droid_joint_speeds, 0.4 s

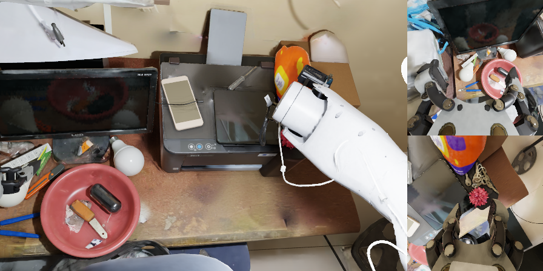R joints 56 -63 -70 -85 81 47 22, 550 -369 267, 36 -30 -88, -57 -82 4, 58. L joints 69 -54 -86 -135 56 21 -80, 461 244 305, 82 -12 -56, -15 -99 -1, 121. Camera 144 5 1037, 44 -18 -88, -8 -98 16

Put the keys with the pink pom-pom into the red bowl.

[-0.04, -0.16, -0.19, 0.07, 0.38, -0.06, -0.17, 0.52, 0.00, 0.00, 0.00, 0.00, 0.00, 0.00, 0.00, 0.00]
